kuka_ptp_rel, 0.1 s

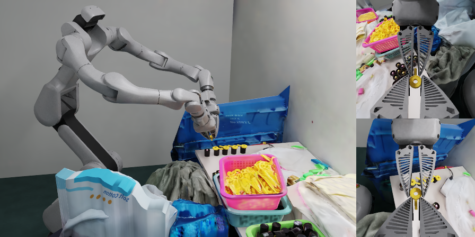R joints 10 -26 -72 -62 14 -3 56, 605 72 157, 8 66 -74, 95 18 26, 15. L joints 14 53 47 -88 -16 12 -52, 599 102 158, 31 -66 -69, -95 -17 -26, 29. Camera 1068 -1665 907, -32 88 -34, 94 34 0

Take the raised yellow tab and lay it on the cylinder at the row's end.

R: PTP_REL {A1 0.13, A2 -1.60, A3 0.31, A4 -2.18, A5 0.37, A6 -0.76, A7 0.40}
R: GRIP(16.9)
L: GRIP(21.9)
